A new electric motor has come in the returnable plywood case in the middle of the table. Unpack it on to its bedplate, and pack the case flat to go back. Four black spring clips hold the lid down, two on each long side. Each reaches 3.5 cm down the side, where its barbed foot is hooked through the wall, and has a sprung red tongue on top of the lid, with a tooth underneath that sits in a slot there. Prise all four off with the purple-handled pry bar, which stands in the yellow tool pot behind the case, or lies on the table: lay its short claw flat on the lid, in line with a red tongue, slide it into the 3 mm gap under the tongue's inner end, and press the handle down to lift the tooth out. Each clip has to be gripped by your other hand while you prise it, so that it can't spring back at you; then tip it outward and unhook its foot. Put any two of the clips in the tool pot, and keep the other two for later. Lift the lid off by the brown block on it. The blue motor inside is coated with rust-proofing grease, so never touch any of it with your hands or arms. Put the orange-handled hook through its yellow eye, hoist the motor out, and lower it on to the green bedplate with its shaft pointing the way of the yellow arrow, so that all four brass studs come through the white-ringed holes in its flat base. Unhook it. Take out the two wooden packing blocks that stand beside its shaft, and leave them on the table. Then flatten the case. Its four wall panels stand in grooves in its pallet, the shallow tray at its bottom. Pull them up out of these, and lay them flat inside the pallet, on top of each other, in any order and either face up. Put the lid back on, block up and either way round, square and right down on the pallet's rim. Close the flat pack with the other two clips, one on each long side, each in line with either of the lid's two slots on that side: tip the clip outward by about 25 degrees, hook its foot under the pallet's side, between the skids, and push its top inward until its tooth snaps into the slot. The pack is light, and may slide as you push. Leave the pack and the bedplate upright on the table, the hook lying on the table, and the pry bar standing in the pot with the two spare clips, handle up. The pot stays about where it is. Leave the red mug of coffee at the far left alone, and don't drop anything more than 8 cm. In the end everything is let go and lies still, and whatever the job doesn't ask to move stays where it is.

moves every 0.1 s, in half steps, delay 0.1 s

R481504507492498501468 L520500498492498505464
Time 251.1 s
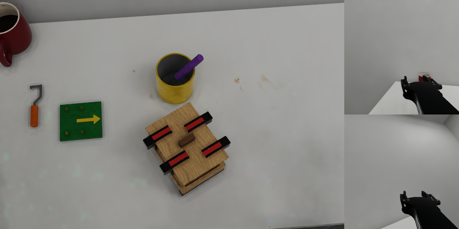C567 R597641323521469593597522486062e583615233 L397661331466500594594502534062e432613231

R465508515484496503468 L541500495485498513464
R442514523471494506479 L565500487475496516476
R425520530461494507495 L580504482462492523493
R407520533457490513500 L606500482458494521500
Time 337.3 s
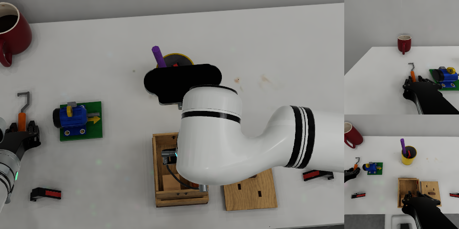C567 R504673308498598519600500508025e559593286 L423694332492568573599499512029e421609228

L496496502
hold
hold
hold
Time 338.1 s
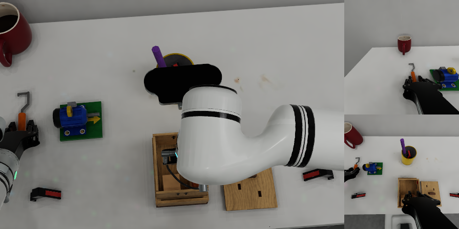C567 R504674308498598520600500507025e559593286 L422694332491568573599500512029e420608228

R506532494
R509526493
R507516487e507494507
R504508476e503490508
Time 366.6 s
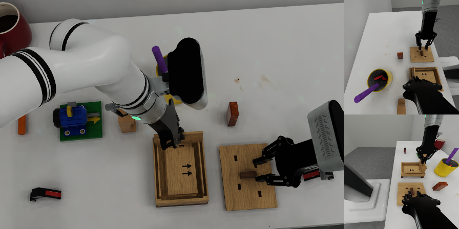C567 R536687307436577495493500600026e602598266 L501679321533594503507500400003e442579282

hold
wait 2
L500490500
L500480500
L500476502
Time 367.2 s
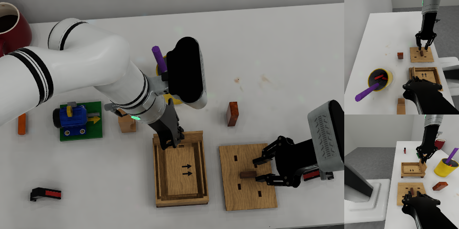C567 R536687307436577495493500600026e602598266 L501677321534594503508500400003e441577282

L500474502
L500470498498492498497
L500466496498482496497
L497482490495456490497
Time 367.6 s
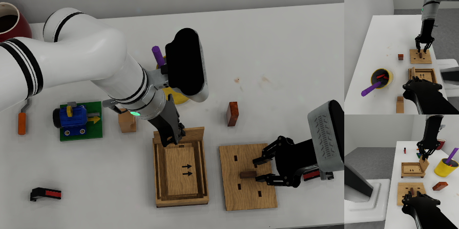C567 R536687307436577495493500600026e602598266 L501672320535594504515498401003e436575282

L493498483491434483497
L490508477488428479497e429526462
L494506479486428475497e435536455
L494508477484428473497
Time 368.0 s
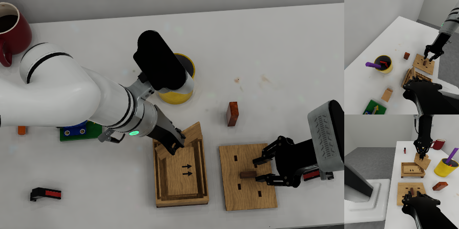C567 R536687307436577495493500600026e602598266 L501672317543589516563483424003e424578276

L496508476482430472497
L496508476480432468497
L498508476481432466497
L498510472477432464497
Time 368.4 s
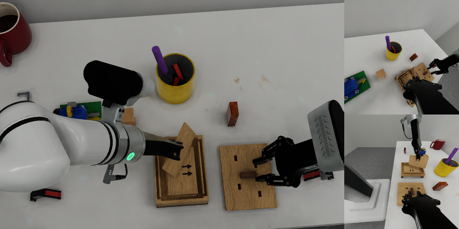C567 R536687307436577495493500600026e602598266 L499673313550581530585458469003e415588262

L501510468477434462497
L498522476481454460497
L500534480489474459497
L490536499494484469497
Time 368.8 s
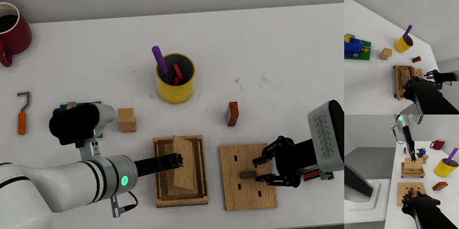C567 R536687307436577495493500600026e602598266 L500676308559572537577436501003e413597249

L485532507500492480497
L493510517505498490497
L488500527
L495500510502500502515
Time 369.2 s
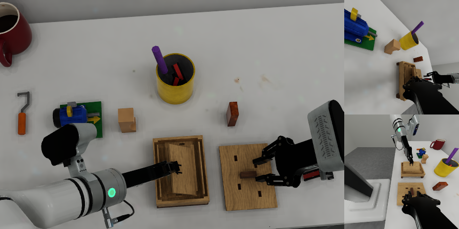C567 R536687307436577495493500600026e602598266 L499681308566564539568427505003e412590258

L500502500500500502515
L500502498498500500512
L504500496e502496506
L501494508
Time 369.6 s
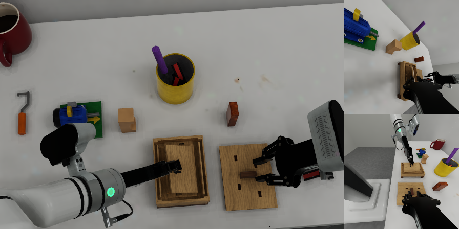C567 R536687307436577495493500600026e602598266 L499681308566564539568427505017e412590258

hold
L498506494
L489490491
L479478488
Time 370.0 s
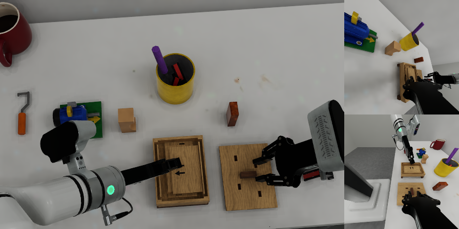C567 R536687307436577495493500600026e602598266 L498681308566564539568427505017e411592255

L471482484509506515510
L467494491510506521510
L452508474508504531507
L445506480520516550500
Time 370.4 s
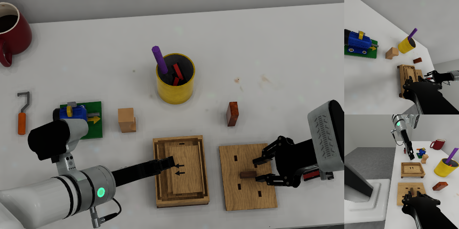C567 R536687307436577495493500600026e602598266 L491678306558570541578438496027e408597241

L449500490529522559500
L447504490525522562500
L448500494523522562500
L448498496517524564500
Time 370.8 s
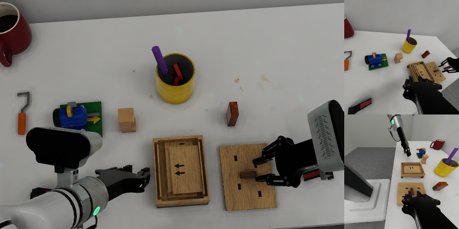C567 R536687307436577495493500600026e602598266 L481678304535581546593474475027e412602233

L444498496511526565500e520504554
L446494500503528562500e522494578
L444492503499528562500
L444492501491530561500
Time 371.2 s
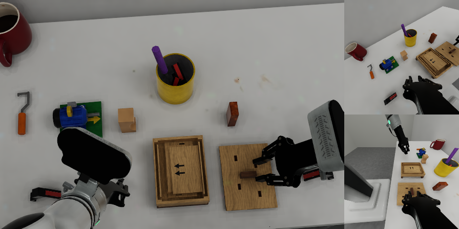C567 R536687307436577495493500600026e602598266 L467679301501589545585523453027e418603245

L446494500483530559500
L446494500474530554500
L448494500468530552500
L448492502464530545500
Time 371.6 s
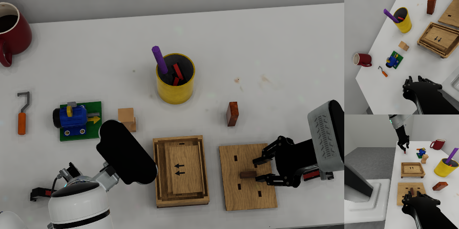C567 R536687307436577495493500600026e602598266 L455679299472591530556541428027e427599260

L452494500460530543500
L450494500457528539500
L454494498453528534500
L452496498449528532500
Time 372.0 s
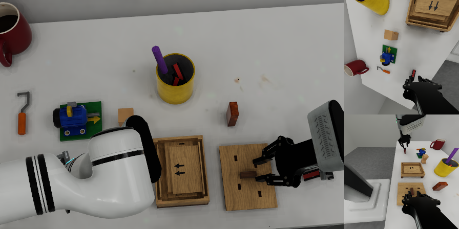C567 R536687307436577495493500600026e602598266 L444679297451587508526523406027e438594271

L454500498447528532500
L476520502470516520500
L496538504491506507500
L502528502
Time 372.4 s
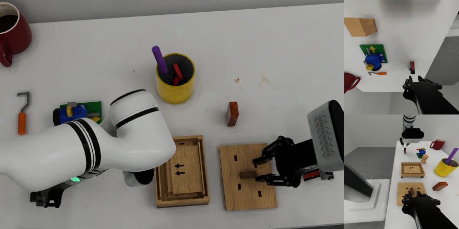C567 R536687307436577495493500600026e602598266 L437682296439579494511501401027e448591275

L502506504
L502498506
L500498506
L500498506
L500498506
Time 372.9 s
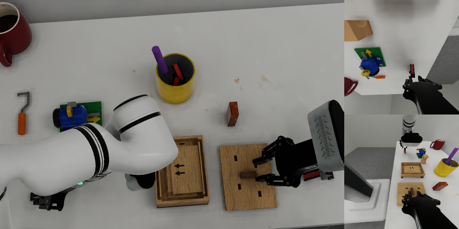C567 R536687307436577495493500600026e602598266 L438684296439579494510500401027e451593274

L500498504
hold
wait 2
R492512499 L494508502
R482522499 L488518501
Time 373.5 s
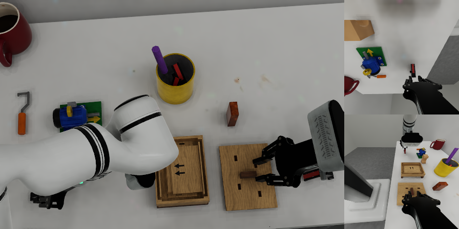C567 R536688307436577496494500600026e601598266 L437684296439579494510501401027e451593274

R474526496 L484524499
R474526496 L484526497498502500500
R484516497500500498474 L490516497498502500479
R492504497500500500474 L496506496500500500479
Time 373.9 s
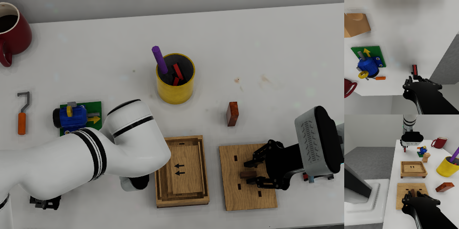C567 R532692306437577496494501600015e598600267 L435688296438579494509500400019e451594273

R496500500500500500486 L498502498500500500488
R500502500500500500492 L498502498500500500491
R498500498500498500492 L498502498500500500491
R498500500500500500492 L498502498498500500491
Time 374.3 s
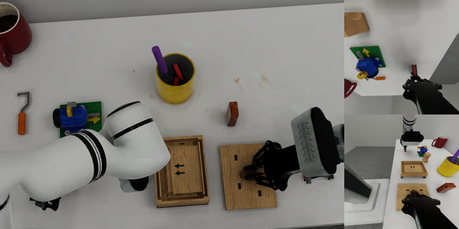C567 R532692306437577496493500600010e598600267 L435688296438578495509501400016e451594273

hold
hold
L504502500
L504502500
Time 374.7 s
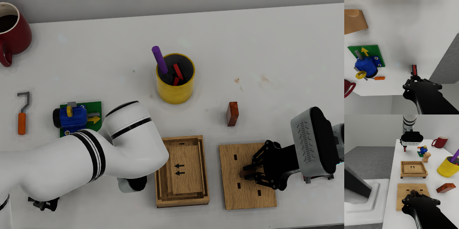C567 R532692306437577496494500600010e598600267 L434688296438578494509500400015e450594273

R500482498 L508482501500500494490
R500464498 L512462501501500490490
R500438504 L520468506502500474490
R496420504 L537488509506498454490
R456446504 L545502510506498444490
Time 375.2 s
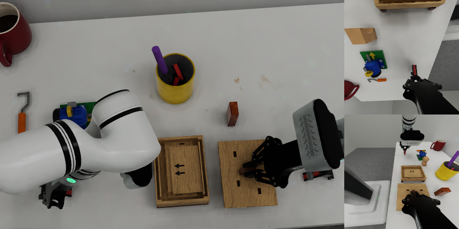C567 R529680306436577496494501600010e601598267 L444684297457590496508500400015e438591272

R421480506e467514517 L542506507504498444490
R395492506e442528523 L542508505504498446490
R385490503502496502491 L544510506504496446490
R398496502 L546512506504496444490
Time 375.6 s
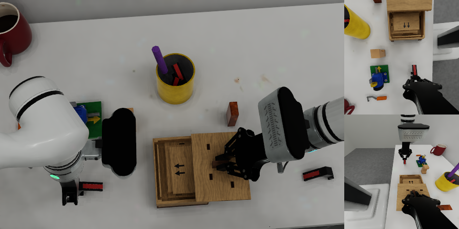C567 R515678307437578496494501600010e597599269 L455686298493600499507500400015e421590266

R407498505 L546512504504496444490
R446516504 L546514502502496444490
R474526502 L548514502502494444490
R496522500 L552514502502494444490
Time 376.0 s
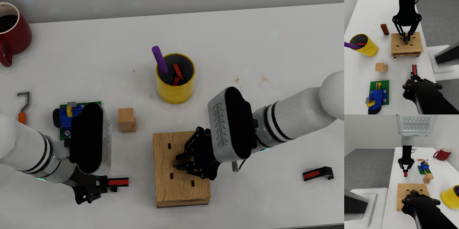C567 R500681307437578495493500600010e587601274 L468687301540592504506501400015e414595254

R496504500 L556514499500494444490
L550512498498494452490
L545510492495496459490
L529504492496500478490
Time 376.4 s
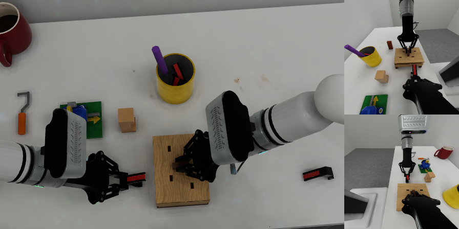C567 R500681307437578495493500600010e586602274 L476689302566575507508502400015e418601250

L515502493494500494490
L506498496
L500500496
L500500496
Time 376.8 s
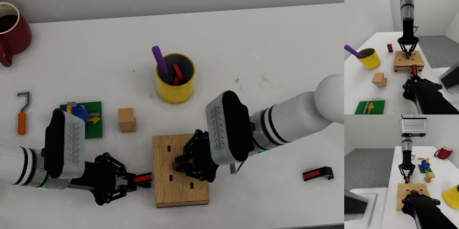C567 R500681307437577495493500600010e586602274 L479690302570571506509500400015e422602253

L498500496
hold
hold
hold
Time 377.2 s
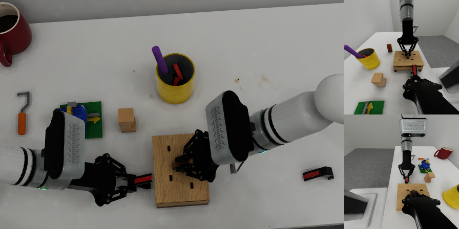C567 R500681307437577495493500600010e586602274 L479690301570571505508499400015e422602253

hold
R500502502
R500504502
R500506500
R498506498
R498508498
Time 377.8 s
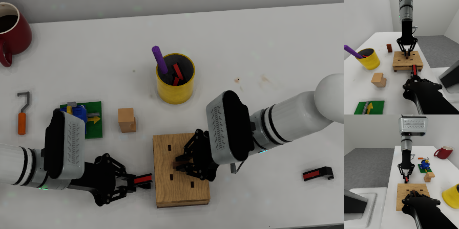C567 R500682308437578496493500600010e586602274 L479690301570571505508499400015e422602253

R498510498
R498506498
hold
hold
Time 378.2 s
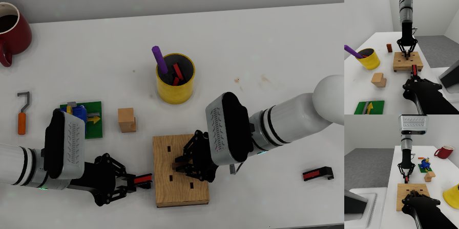C567 R500683308437577495493500600010e585602274 L479690301570571505508499400015e422602253

hold
L508502501501500508490
L516502503501500516490
L516504505503502510490
L506508506
L508508503
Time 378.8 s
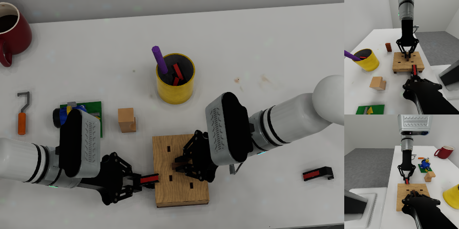C567 R500683308437577495493500600010e585602274 L481690301565576505507500400015e421602252

L516502501
L516500501
L516500501
L512496501499500510490
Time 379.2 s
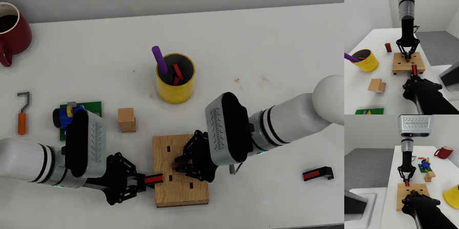C567 R500683308437577495493500600010e585602274 L484690302565576505508500400016e421602252

L508494501499500518490
L506490502502504522490
L506490502502502524490
L506490504502504524490
